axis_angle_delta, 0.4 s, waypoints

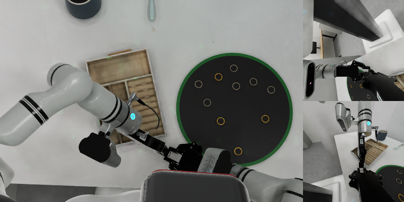R 157 10 52, 24 67 -70, 94 -34 -1, 18. L 163 29 59, -24 -65 -72, 25 67 -70, 1. Camera 76 50 1067, 20 2 -98, 10 -99 0

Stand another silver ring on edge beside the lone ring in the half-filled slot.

right position: 0.0 0.0 0.1; rotation: -0.15 -0.98 0.10 0.5; gripper: 3.1
left position: 0.0 0.0 0.0; rotation: 0.98 -0.16 -0.12 0.1; gripper: 0.0
